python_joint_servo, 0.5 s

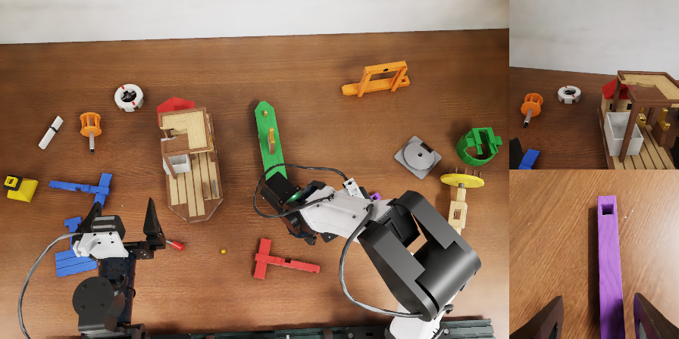R joints 38 109 52 -41 42 107, 275 -174 29, 32 -60 -73, -90 -43 -5, 43. L joints 3 1 1 -4 3 -5, 246 251 196, 100 0 -8, 1 -100 9, 95. Camera 19 32 914, 37 -2 -93, -4 -100 0
right.servo_j([0.669, 1.904, 0.907, -0.715, 0.740, 1.873])
right.gripper.move(0.043)
left.servo_j([0.049, 0.026, 0.019, -0.067, 0.050, -0.088])
left.gripper.move(0.095)

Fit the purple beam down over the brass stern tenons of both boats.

right.servo_j([0.659, 1.926, 0.879, -0.704, 0.759, 1.848])
right.gripper.move(0.042)
